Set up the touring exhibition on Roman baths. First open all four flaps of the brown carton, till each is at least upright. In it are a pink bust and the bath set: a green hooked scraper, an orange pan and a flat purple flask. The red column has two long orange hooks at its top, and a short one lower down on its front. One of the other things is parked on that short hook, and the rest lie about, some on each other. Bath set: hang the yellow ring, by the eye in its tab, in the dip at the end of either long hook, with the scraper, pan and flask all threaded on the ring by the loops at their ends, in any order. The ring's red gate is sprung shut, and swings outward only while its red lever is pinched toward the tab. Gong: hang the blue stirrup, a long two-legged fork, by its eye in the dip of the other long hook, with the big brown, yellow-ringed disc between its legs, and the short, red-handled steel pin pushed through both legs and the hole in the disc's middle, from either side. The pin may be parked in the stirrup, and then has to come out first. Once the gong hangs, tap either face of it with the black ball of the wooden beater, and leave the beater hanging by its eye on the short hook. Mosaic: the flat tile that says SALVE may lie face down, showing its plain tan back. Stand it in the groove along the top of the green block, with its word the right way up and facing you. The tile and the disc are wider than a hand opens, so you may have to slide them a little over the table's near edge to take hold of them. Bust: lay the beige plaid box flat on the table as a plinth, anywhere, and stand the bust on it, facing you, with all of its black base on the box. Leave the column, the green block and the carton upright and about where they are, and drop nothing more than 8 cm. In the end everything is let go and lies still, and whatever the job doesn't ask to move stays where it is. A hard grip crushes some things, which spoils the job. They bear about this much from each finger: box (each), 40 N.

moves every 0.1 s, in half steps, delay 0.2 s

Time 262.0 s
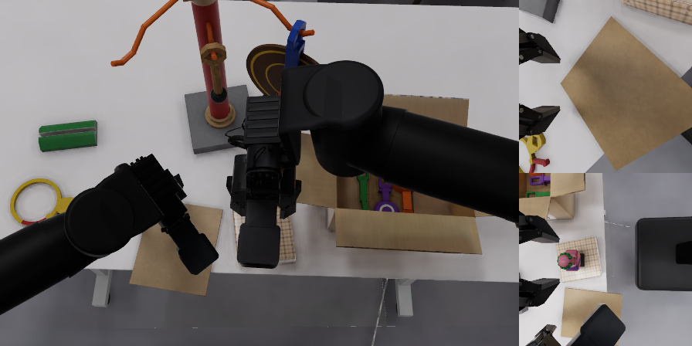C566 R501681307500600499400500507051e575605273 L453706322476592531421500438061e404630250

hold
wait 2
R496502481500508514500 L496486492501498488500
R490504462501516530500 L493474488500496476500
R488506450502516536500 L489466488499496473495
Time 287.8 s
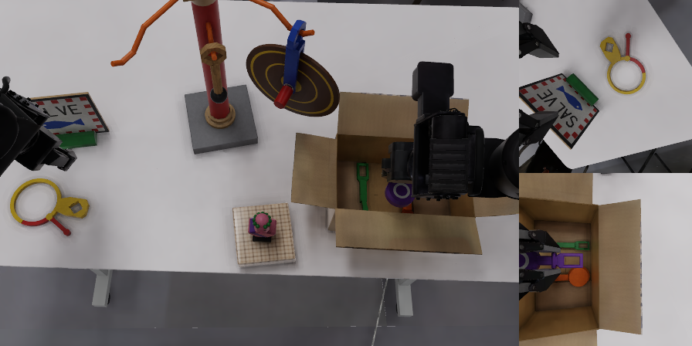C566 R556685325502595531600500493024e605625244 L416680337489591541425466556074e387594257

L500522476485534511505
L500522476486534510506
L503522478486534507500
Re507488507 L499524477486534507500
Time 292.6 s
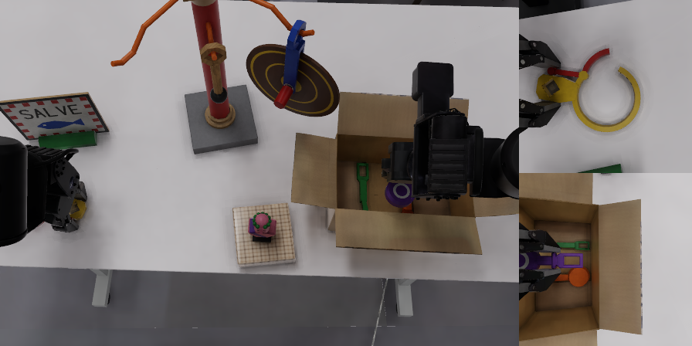C566 R556685325502595531600500493024e607622245 L417715320499600502515499599048e397595268

L498498503500500500460
L498476503
L499454502
L501442503
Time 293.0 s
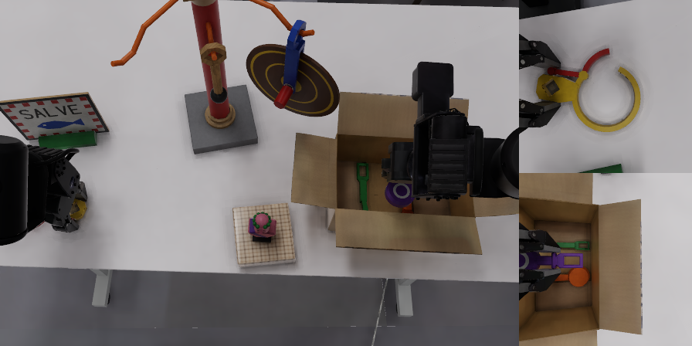C566 R556685325502595531600500493024e607622245 L417715320499600501516499599048e397593268

L503442502
L502466501
L502490501
hold
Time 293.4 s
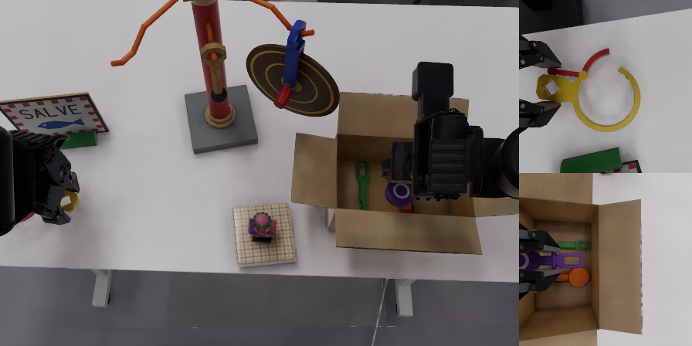C566 R556685325502595531600500493024e607622245 L417705320499600502516499599048e393588266

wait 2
R494494498505494506490 L528486502505492493490
R488488497514488512490 L554472506512484486490
R491486492517488511490 L566466509513484485490
R490488490517488511490 L566464509511484483490
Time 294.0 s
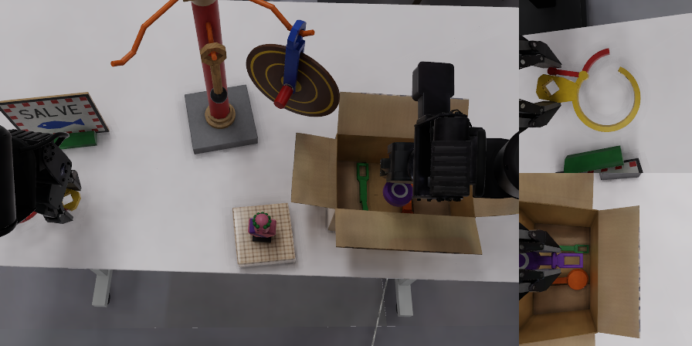C566 R555684325498594535600504496024e609622244 L420703320502600504511496599048e392587265

R488486492517486514490 L568464510512484482490
R490486490515488513490 L565466508513484485490
R491488492517488511490 L565464503510484485490
R487488491517486511490 L568462503508484484490
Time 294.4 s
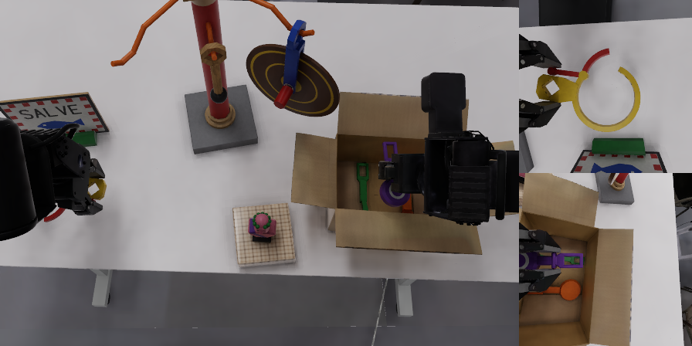C566 R552681324485588545599513507024e614621237 L433696322512598514497486599048e391586263

R491488489517486511490 L564460505510484485490
R488488489515486513490 L564460502507484486490
R488490489515488510490 L563458500505486486490
R487490491515488510490 L565456501506486487490
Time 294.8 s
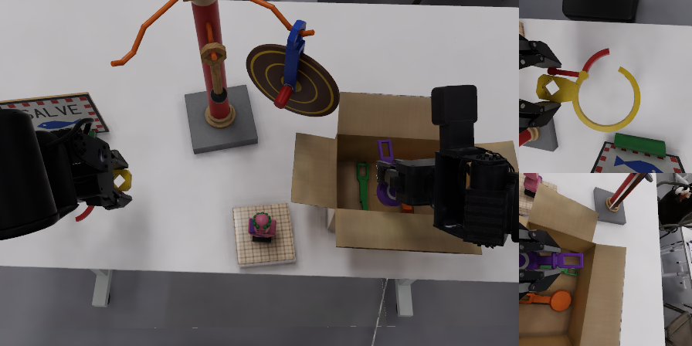C566 R549677323470578555595522521024e619619231 L448687323520595523481480596048e391586263

R491496492508492506490 L542470502506492492490
R494498491508490506490 L542470499503494492490
R486492493513486509490 L548462497500488490490
R486494488513486509490 L563450497502488487490
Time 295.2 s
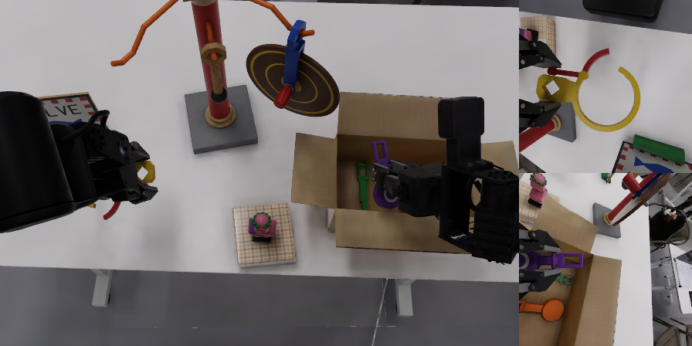C566 R547676322463572558592525529024e622618227 L456681323524593528473479594048e392586264

R488498489508490506490 L543466500503492492490e505508506
R490500490509490504490 L543468498500492493490e509510508
R484496492513486506490 L552460492500490490490
R483498486513486509490 L561450496501490488490
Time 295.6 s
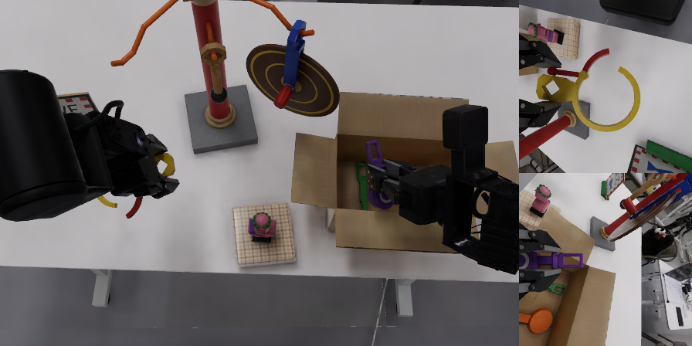C566 R544673321453564561588526540024e624617223 L466674322528591530464481591048e394586266

R488500489508490506490 L541466497500494493490
R489502488507490505490 L541466497497494493490
R482494490513486506490 L549460492496492492490
R482498488514484507490 L559450495498492489490
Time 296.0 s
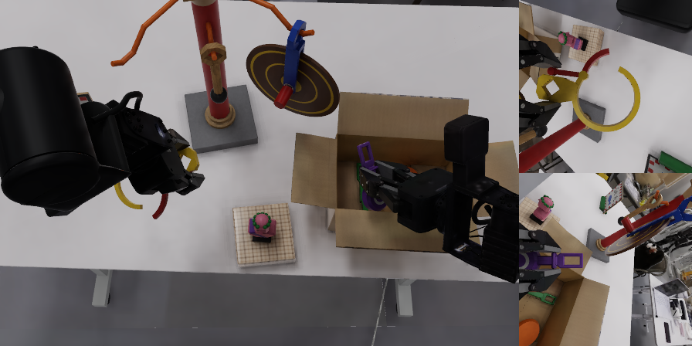C566 R540671319443555561582527551024e624617221 L476666320531590531456485589048e397586270

R490504490508490506490 L538466497498494492490
R490504490508490503490 L538466494497498493490
R482498490512486503490 L548458489495498494490
R481498489513484506490 L557450491494496491490
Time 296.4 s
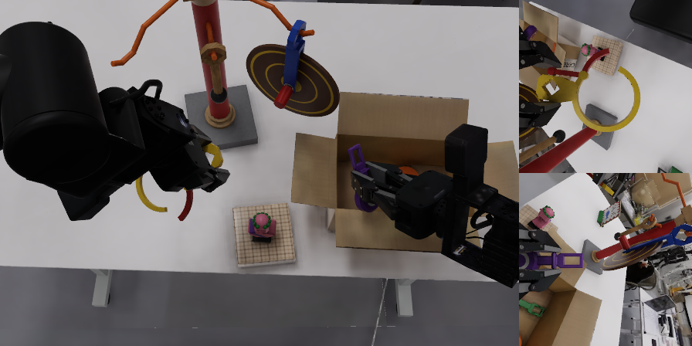C566 R536670317435547560575525562024e624618219 L486658318536589530452490587048e401585273

R487502491508488506490 L538464497497496493490e520502514
R487502491508490506490 L538464497497500493490e520500514
R480498491511486505490 L548456489491504492490
R476500489511482505490 L554446491491504492490
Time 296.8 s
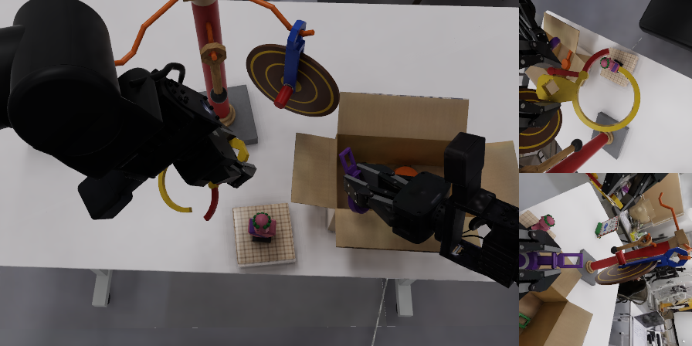C566 R533669316428540557568523570024e624619219 L494651316539588527450495587048e405584276

R486500493509488504490e489518495 L536462498496502495490
R486498495509490504490e488518497 L534462499496504495490
R480496494510486507490 L543452493493508493490
R478496493513484506490 L553442493494510491490
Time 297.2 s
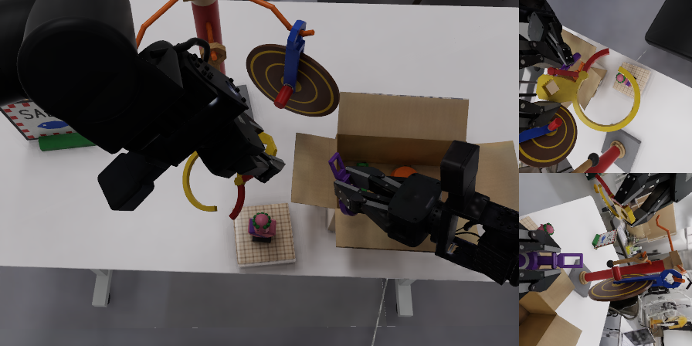C566 R529667313420532551558518579024e622621219 L504642314544588520453503588048e411580280

R486500495508488503490 L536460498496506495490
R477496494511482505490 L514482500
R467488492519474508490 L502494501
R460490492518470510490
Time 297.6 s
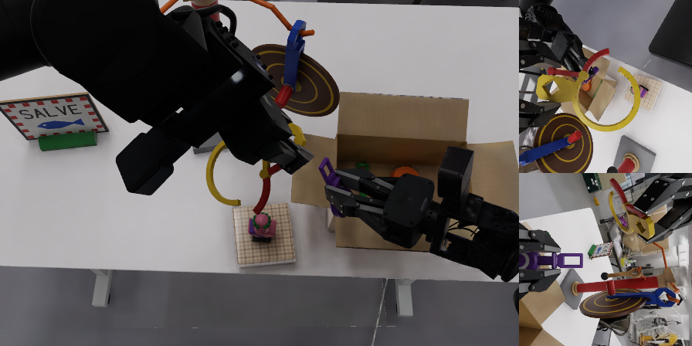C566 R525666312414526544549514586024e620624220 L511635312548586516457508590048e415577282

R461490493516470508490
R460488495517470507490
R457486495517468507490
R456486497516468508490
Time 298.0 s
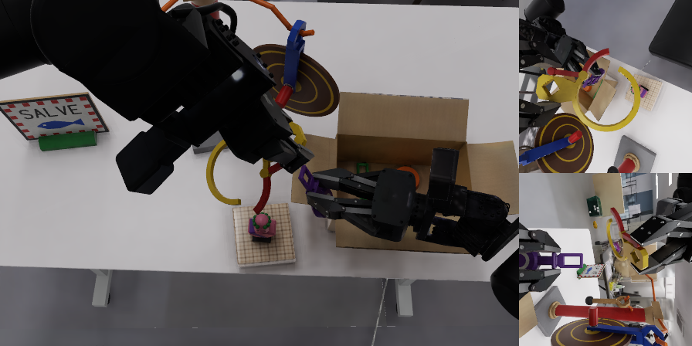C566 R516663309404515523524504597024e613630226 L511634313548586515457508590048e415577282

R458486498514468507490
R459484496514472505490
R460478499514474505490
R463474497509480504490
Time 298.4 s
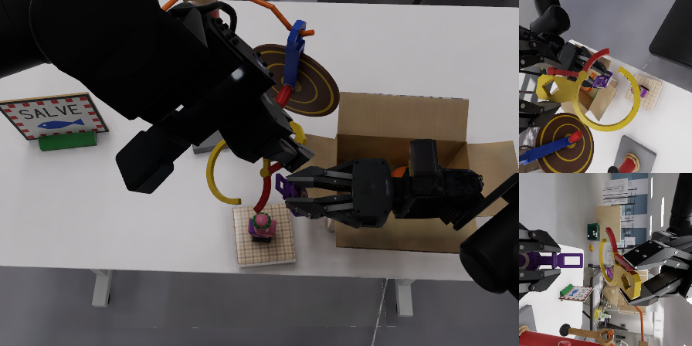C566 R508660307400509503503495600024e605633234 L511634313548586515457508590048e415577282

R468472497506488502490
R476478496504492501490
R481480496e489506502
R485482497e495506497
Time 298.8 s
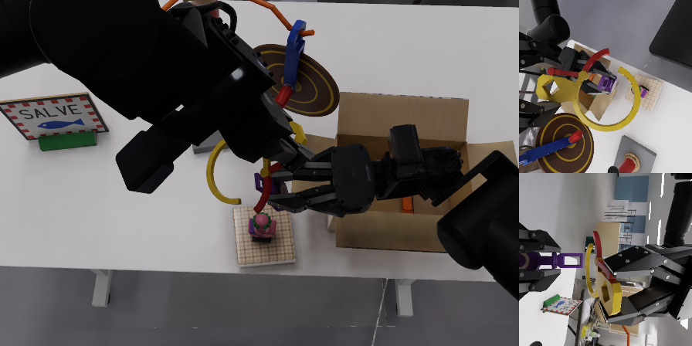C566 R502655306401507491490488599024e600634239 L511634313548586515457508590048e415577282

R489482498
R492486497
R494488498
R493488500
